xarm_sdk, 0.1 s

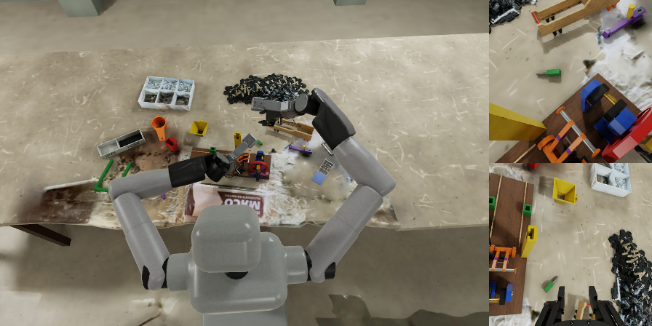R 584 -120 228, 41 52 -75, 91 -16 38, 31. L 467 -22 52, 45 -31 -84, -74 -66 -16, 0. Camera -122 -22 1145, 48 -1 -88, -5 -100 -1
right.set_servo_cartesian([584.1, -120.1, 228.4, 153.2, -32.4, 95.1])
right.set_gripper_position(370)
left.set_servo_cartesian([466.8, -22.5, 51.5, -169.4, -31.7, -53.9])
left.set_gripper_position(0)

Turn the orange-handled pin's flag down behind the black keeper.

right.set_servo_cartesian([584.0, -120.1, 228.3, 153.2, -32.4, 95.1])
right.set_gripper_position(362)
left.set_servo_cartesian([466.7, -25.1, 48.5, -169.5, -31.6, -53.8])
